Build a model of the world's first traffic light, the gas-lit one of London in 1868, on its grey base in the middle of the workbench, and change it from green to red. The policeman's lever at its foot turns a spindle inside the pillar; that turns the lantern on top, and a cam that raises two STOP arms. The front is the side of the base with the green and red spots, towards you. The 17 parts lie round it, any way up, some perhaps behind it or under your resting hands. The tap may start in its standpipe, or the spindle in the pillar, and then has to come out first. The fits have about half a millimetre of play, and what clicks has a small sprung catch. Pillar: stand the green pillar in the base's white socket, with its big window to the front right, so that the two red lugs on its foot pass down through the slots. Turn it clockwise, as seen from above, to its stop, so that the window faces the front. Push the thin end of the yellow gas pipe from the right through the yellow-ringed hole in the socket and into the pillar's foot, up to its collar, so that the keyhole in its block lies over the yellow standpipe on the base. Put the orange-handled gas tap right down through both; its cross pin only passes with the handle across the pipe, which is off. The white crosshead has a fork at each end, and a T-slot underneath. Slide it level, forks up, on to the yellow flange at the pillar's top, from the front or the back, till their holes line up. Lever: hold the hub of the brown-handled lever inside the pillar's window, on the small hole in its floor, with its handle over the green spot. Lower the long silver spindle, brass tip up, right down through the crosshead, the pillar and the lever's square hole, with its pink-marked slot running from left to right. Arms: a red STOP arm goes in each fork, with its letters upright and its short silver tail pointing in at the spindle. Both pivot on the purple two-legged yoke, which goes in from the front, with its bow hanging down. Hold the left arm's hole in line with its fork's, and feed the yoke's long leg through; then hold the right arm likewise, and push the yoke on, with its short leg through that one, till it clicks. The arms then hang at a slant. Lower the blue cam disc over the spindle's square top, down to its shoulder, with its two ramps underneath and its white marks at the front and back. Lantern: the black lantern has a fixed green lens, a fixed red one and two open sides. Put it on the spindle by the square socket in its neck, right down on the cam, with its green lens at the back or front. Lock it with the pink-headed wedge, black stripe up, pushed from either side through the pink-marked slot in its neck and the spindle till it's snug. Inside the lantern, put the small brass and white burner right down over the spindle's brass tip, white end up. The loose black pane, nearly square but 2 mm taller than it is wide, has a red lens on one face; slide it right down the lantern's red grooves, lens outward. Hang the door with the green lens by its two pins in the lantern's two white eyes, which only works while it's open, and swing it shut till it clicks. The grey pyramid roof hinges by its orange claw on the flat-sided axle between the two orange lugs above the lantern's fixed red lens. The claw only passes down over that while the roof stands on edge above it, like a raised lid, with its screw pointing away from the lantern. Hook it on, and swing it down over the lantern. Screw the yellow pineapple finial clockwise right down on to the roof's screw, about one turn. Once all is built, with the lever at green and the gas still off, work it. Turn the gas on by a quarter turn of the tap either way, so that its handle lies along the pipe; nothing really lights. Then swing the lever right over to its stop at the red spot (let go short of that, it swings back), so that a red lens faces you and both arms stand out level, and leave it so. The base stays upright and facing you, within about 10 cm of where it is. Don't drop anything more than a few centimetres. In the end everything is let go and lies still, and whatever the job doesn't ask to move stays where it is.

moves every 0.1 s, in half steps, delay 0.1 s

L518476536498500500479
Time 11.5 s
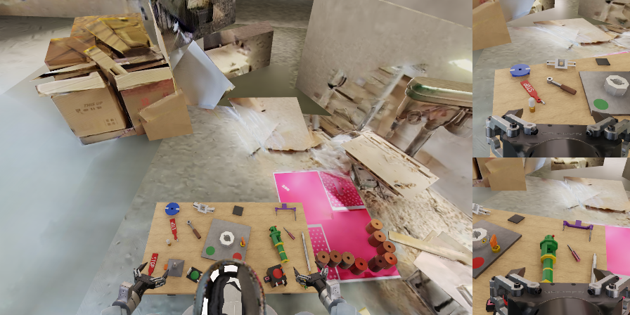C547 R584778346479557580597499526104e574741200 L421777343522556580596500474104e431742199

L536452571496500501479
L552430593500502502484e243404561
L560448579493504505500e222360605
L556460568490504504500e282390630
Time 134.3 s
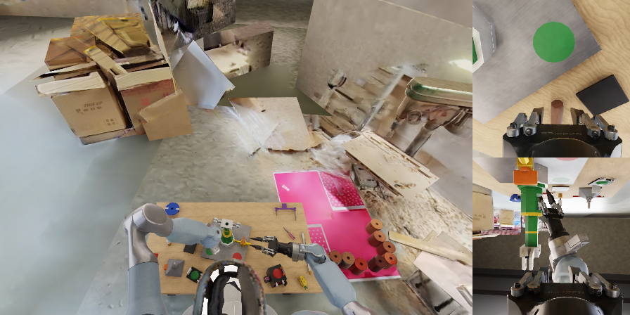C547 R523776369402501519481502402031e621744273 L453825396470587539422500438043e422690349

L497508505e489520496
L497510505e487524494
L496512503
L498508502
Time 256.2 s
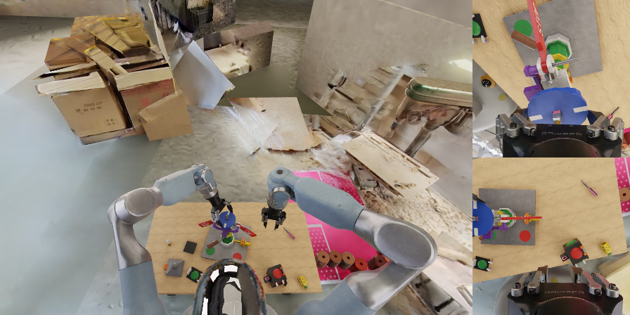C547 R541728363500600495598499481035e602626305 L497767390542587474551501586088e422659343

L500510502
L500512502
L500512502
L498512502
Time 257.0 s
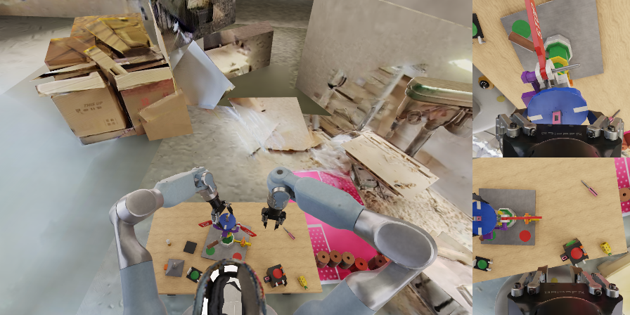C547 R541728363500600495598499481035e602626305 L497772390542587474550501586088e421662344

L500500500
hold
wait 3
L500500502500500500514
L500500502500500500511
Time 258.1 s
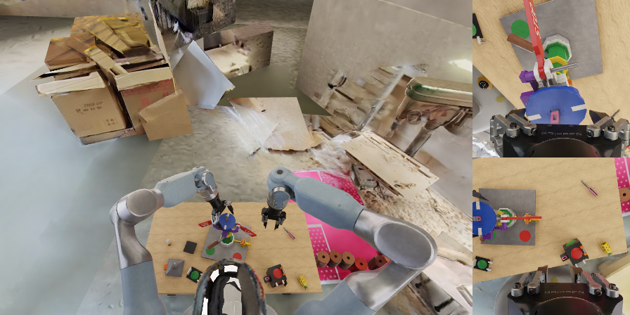C547 R541728363500600495598499481035e603627304 L497772391542587474550501586097e421662344

hold
R518500477 L490486504
R537500453 L483470507
R542500446 L480460515
R541502444 L502458512502492500460
R543502442 L523458504502486500460
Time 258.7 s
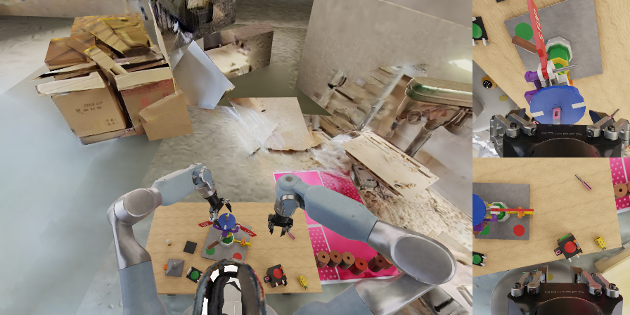C547 R548728355499600495598500481035e610629297 L495767392542587474549502587092e420660343

R541502444e536510437 L530460497502488498464
R523500470e512496460 L544472487502484498483
R507500491 L559484478500478500494
L567488464500478500500
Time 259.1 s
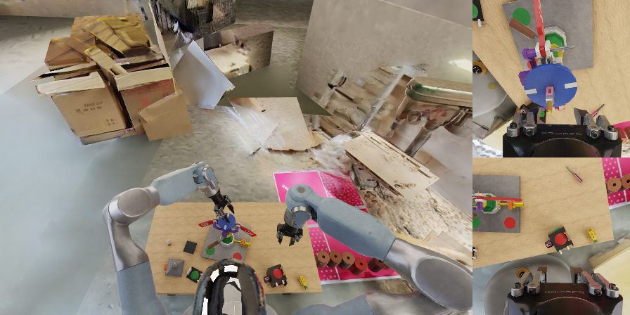C547 R554728346500600495598499481035e616630288 L502761391546587481538501593052e420656341

L562504459500480500500
L557518452500484500500
Re489488496 L552526449500484500500
Re489486494 L535514464500492500500
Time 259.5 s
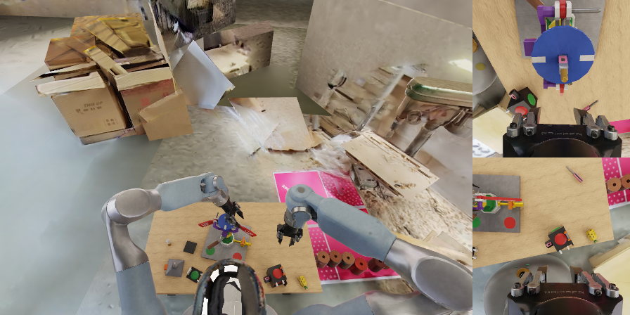C547 R554728346499600495598500481035e616630287 L515763385548587489522500597052e420653340

L531520464498494500500
L541530465500486500500e497520509
L548538445498486500500e498528512
L532522458498494498500
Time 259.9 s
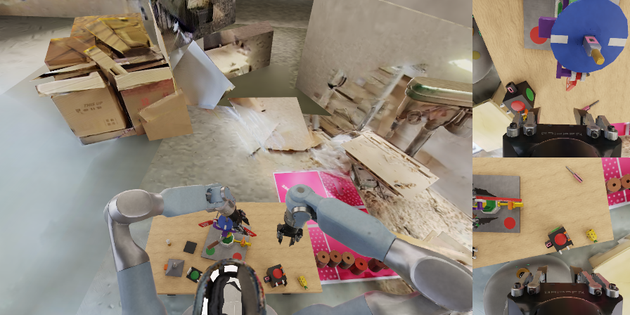C547 R554728346500600495598499481035e614629287 L522768378549587493513500599052e421655341

L528522463500492500500
L536530462500486500500
L545540442498488500500
L528526463500494500500
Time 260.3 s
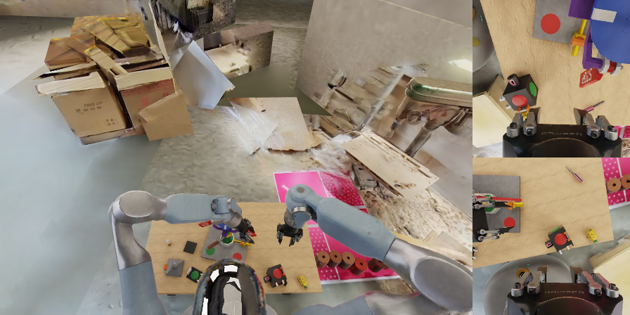C547 R554728346500600495598499481035e614629287 L529774371550587498504500600052e422659343

L526526459498494500500
L532534460500486500500
L539544441498486500500e515548520
L523528458498494500500e506534513
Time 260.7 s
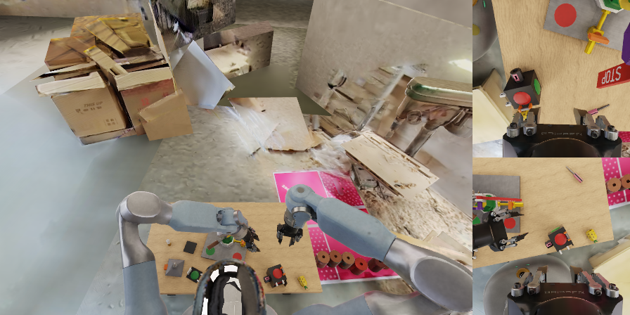C547 R554728346500600495598499481035e614628287 L536780364550587503495500600052e425664346

Re493492497 L520530460498494498500
Re493492497 L520540462502486500500
L522552439498486500500
L517530455498494498500
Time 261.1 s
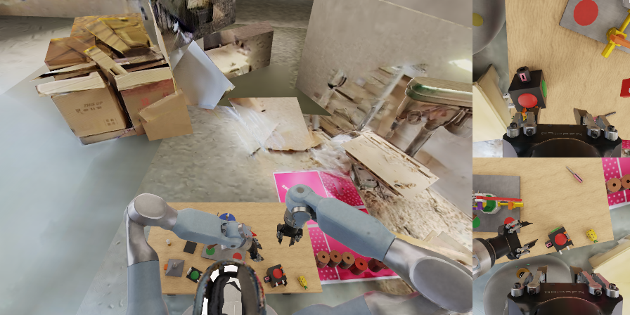C547 R554728346500600495598499481035e614628286 L540788357549587507486500599052e427672348

L508532460500492498500
L504544461502486500500
L502554441496488501500
L501538459496492501500e494564503
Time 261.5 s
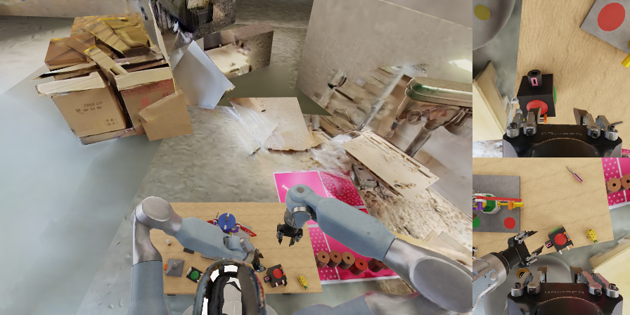C547 R554728346500600495598499481035e614628286 L541796349549586512478499597052e429681350

L499532470498494500500e488566500
L502526473500492498500
L499526472500494498500
L500522478500496500500
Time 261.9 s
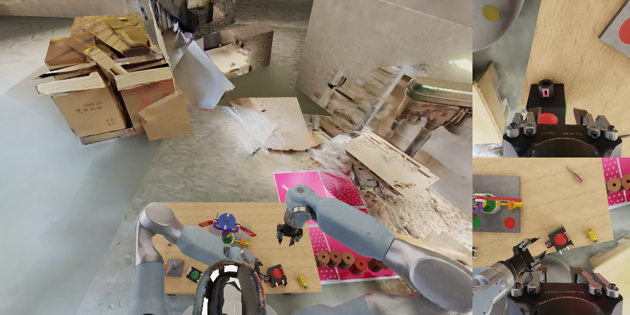C547 R554728346500600495598499481035e614628286 L541803343548586514472500596052e429692351

L499518482500496500500e495538497
L499514484e491538495
L498510486498496500500
L499508492
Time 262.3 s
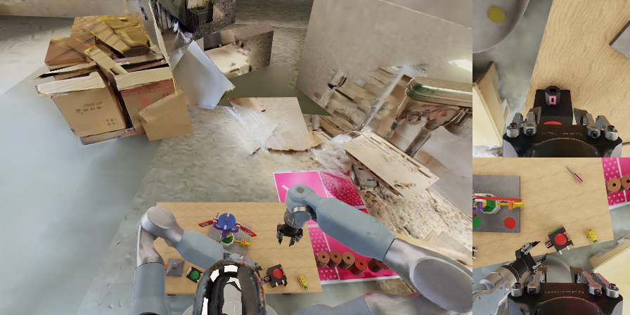C547 R554728346500600495598499481035e614628286 L541807340548586515469500595052e429698350

L501506492
L501508492500498500500
L501510492
L499506492
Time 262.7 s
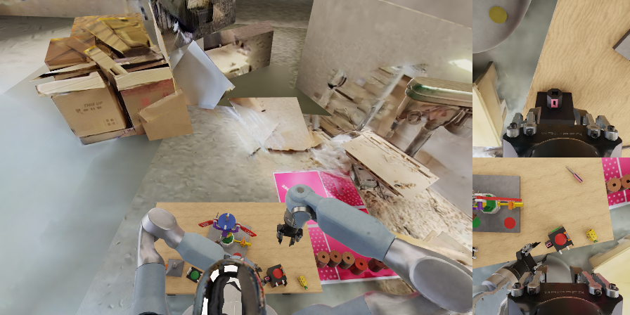C547 R554728346500600495598499481035e614628286 L541808339548587516468501595052e429700350

hold
hold
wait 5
L511522504
L519538507
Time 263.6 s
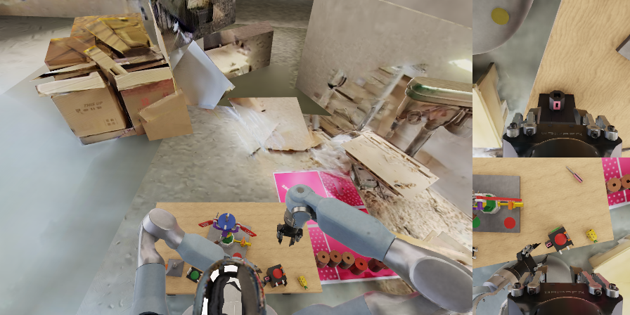C547 R554728346500600495598499481035e614628286 L541809338548587516468500595052e430701350

L515534504
L513528504
L515528504500498500500
L512524500
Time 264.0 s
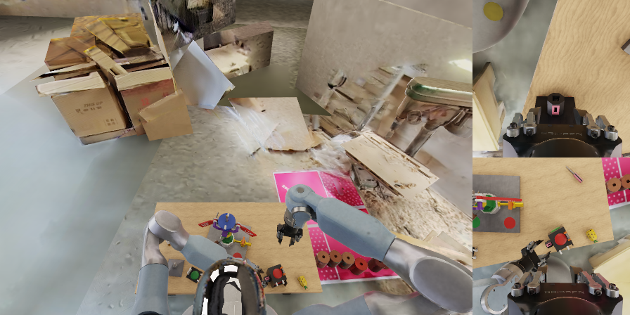C547 R554728346500600495598499481035e614628286 L544815340547587516467500595052e433705350

L511518502
L509516503
L508516501
L506510499
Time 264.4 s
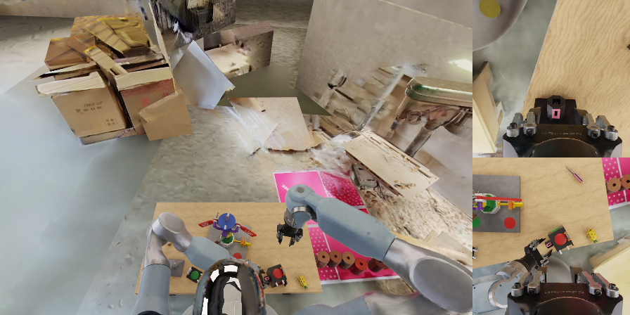C547 R554728346500600495598499481035e614628286 L546819340547587517467500594052e436708350

L506508499
L508510499
L508512499
L508512501
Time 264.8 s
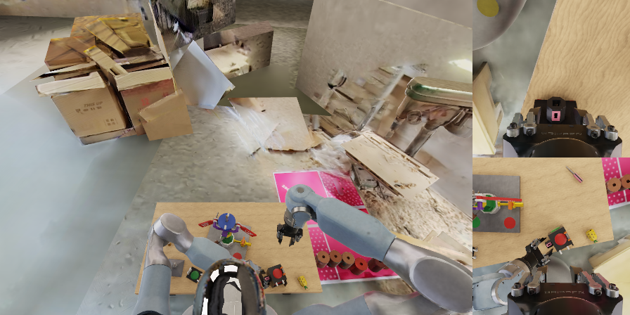C547 R554728346500600495598499481035e614628286 L547821341547587517467500594052e437709350

L506508499
L504504497500500500460
L504502497500502500460
L502502498500502500471
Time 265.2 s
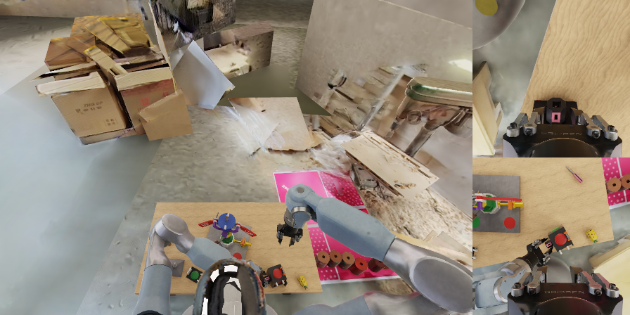C547 R554728346500600495598499481035e614628286 L548822341547587517467500594034e438710350

L502500498500500500483
L502500498500500500483
L502502498500500500483
hold
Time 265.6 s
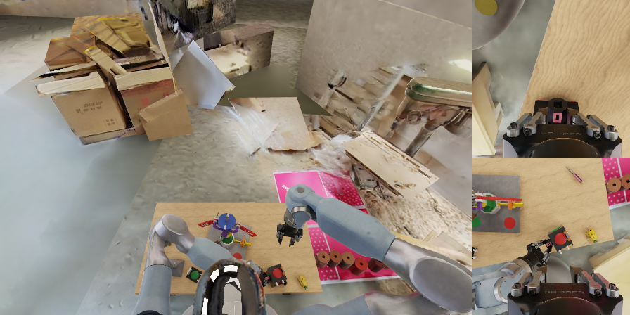C547 R554728346500600495598499481035e614628287 L548822341547586517467500594028e438710350

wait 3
R505518507493510509540 L500476498
R512536514485522517540 L496452499
R515542518481526519540 L476446512502504488490
R513536518485524517532 L453454522505506479490
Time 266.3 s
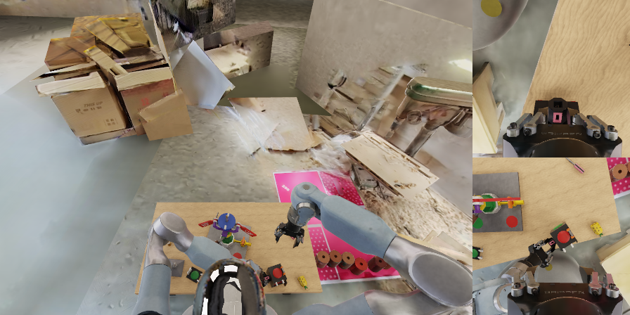C547 R555733348491599489596505472070e616631289 L547817340549586516468500595028e435707350

R511530514488518514520 L440474520503504483490
R512530514486518514510e525540518 L448470515503506479490
R513534516485522517500e528546520 L442466520504506473490e414456472
R512530514488518512500 L447476521503504479490e435460476
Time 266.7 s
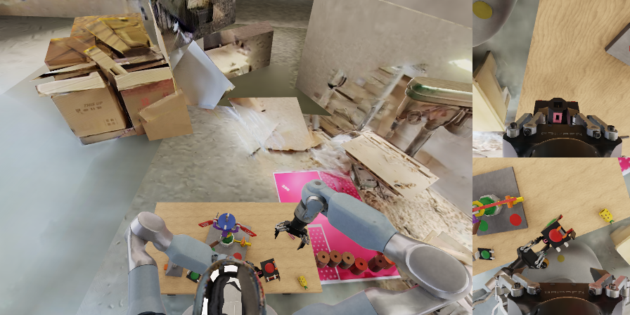C547 R557739350478596481590512458096e620638293 L537810344563576516472503596028e417701346

R512532514486520514500 L455470520503506479490
R513540518483526519500 L459452523505508469490
R520548521481530519500e527558518 L454448530507506466490
R518546521481528519500e527562518 L458450529507506468490
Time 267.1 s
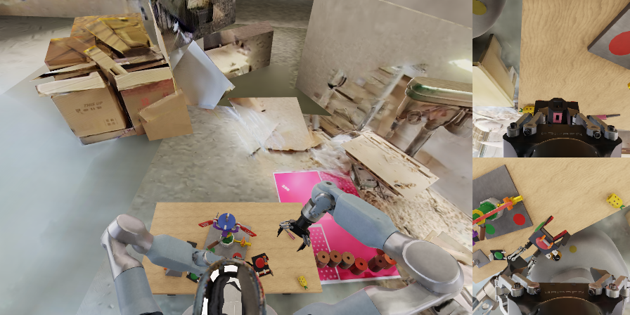C547 R560746353463590475580517443096e624645296 L528802348578561514479505598028e402696339

R516544522481528521500 L466448530507508468490
R514544522481528521500 L471448531507508466490
R509546519481528519500 L475452533505508467490e474512476
R507548515481528519500e517558515 L479458534505506467490e483524481
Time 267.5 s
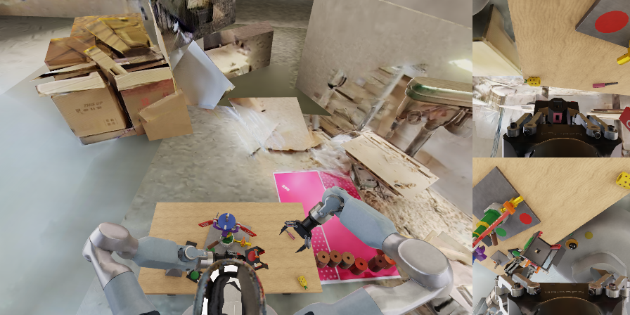C547 R561755357445579472564519426096e628656300 L522791352591539509487506599028e392697331

R498548512481528519500e520566511 L505482542507506466490
R492546512481528519500 L528508548507506466490
R482544511481526519500 L524512533505504481490
R477544510481526519500 L505508517e499528492
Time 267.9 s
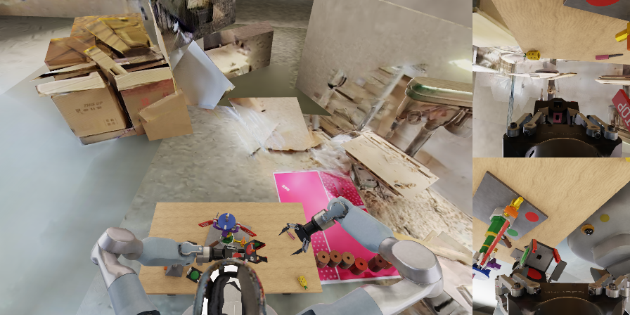C547 R559764359428565475545516412096e631667303 L524788358598517505494504600028e394706332

R470544505481526519500e511560504 L501496508e488514486
R466544502481528519500e514566498 L501494506
R464538502481526519500 L499494504
R467534499484520515500 L499494504
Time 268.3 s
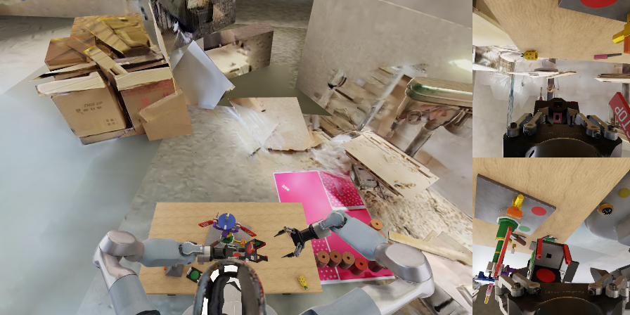C547 R552772360415550483525509404096e632676305 L525789359599516505494504600028e394710331

R474528502490516512500e506542497 L501494504
R486516500493508507500e510538486 L501494504
R490512500495508505500 L501494504
R486512502495508507500 L500496502e492506491
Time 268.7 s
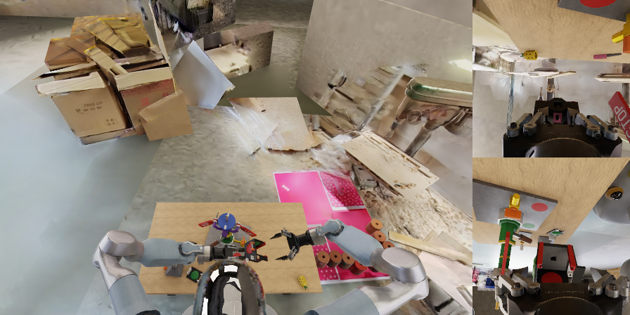C547 R547776360410543488515503401096e633683305 L525789359599516505494504600028e394710331

R486514498493508507500 L500496502e492506491
R490512500495506505500e505528491 L500496502
R492510503496506503500e508530485 L500496502
R494508501497506505500 L500496502
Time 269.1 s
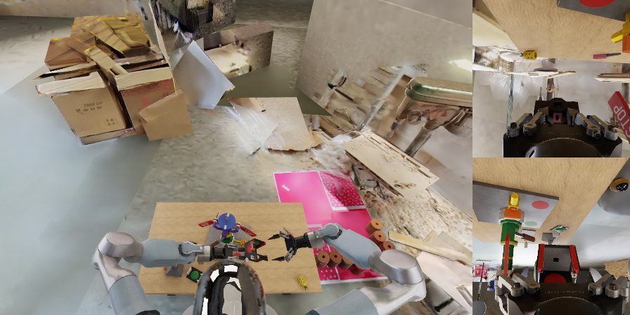C547 R545778360408538491510500401096e633687305 L525788360599516505494504600028e393711330

R492508501497506505500
R492510501496506503500
R494506501
R498504498e503514493
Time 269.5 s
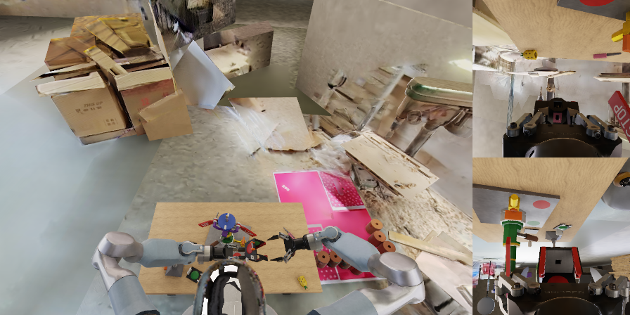C547 R543780361407536494506498400096e633689304 L525788360599516505494503600028e393711330

Re503514491
hold
hold
hold
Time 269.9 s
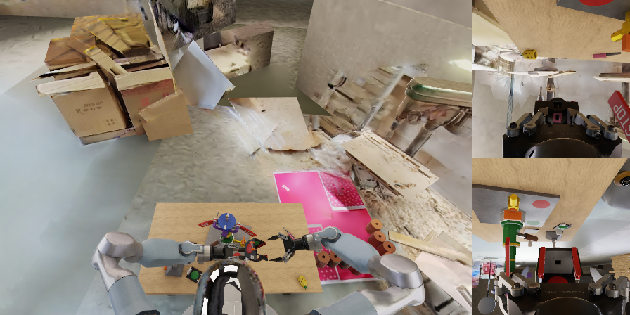C547 R543780361407536494506498400096e634691303 L525788360599516505494503600028e393711330

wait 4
R482506499
R467512499
R461512494
R475510494
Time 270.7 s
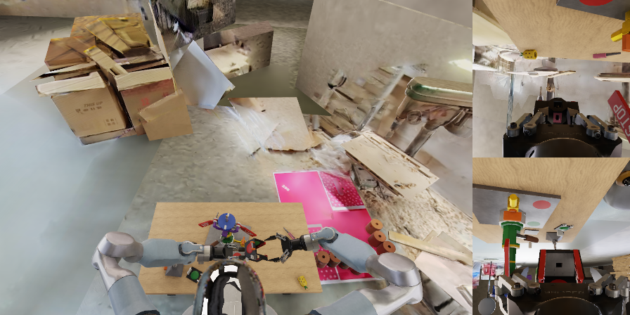C547 R539782361407536494506498400096e633692305 L525788360599516505494503600028e393711330

R479508495
R479506497
R481506495
R487504496
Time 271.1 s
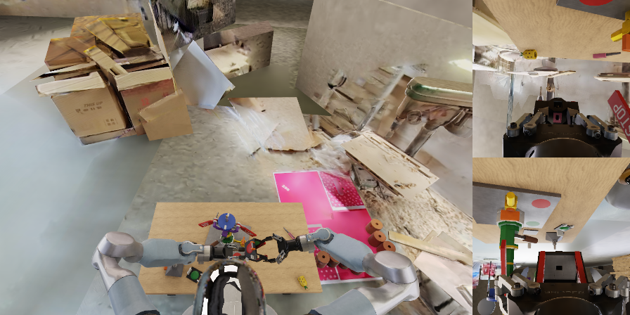C547 R536783361407536494506498400096e632692306 L525788360599516505494503600028e393711330

R489504498
R488504498
R485506496e500510500
R485506496e500510500
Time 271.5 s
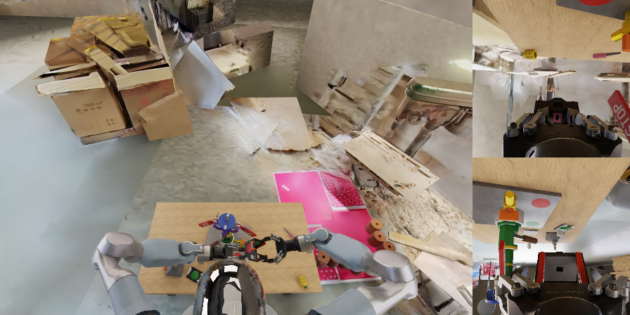C547 R534784360407536494506498400096e632693307 L525788360599516505494503600028e393711330

R488502498
R492500499500500502462
R494498499500500502462
R496498501500500500472
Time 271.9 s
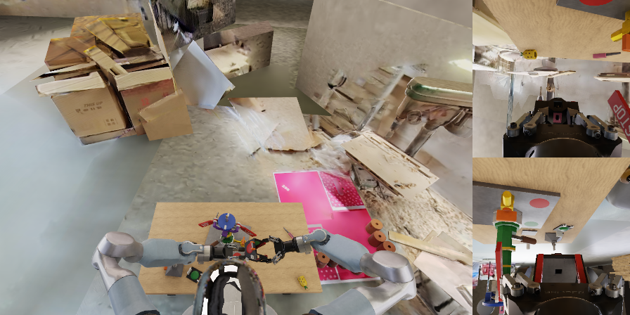C547 R532785360407536493506497400081e631694307 L525788360599516505494503600028e393711330

R496498503500500500483
R496498503500500500483
R498498502500500500483
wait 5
L500500500500500500515
L500500498500500500515
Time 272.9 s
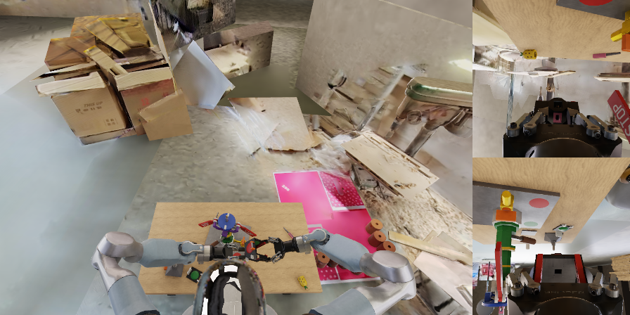C547 R532785360407536493506497400076e631694308 L525788360599516505494503600029e393710330

L500500498500500500513
hold
hold
hold
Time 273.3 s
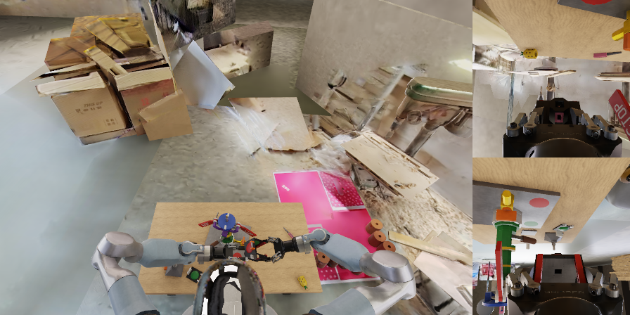C547 R532785360407536493506497400076e631694308 L525788359599515505494504600042e393710329

hold
L476498500
L453494498
L443496497
L444494495
L447476489
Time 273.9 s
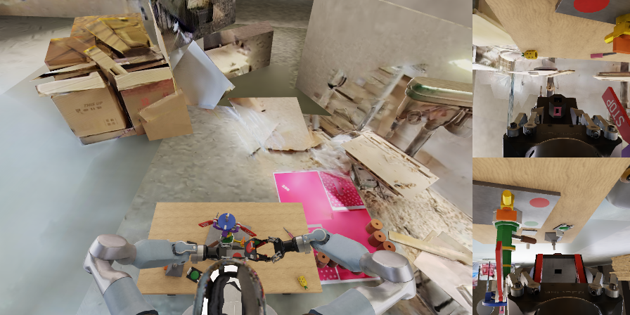C547 R532785360407536493506497400076e631694308 L516786359599515505494503600042e388707325

L450460482
L466464481
R494458513499506492490 L463452476
R488414526495510483490 L454432465e443460426
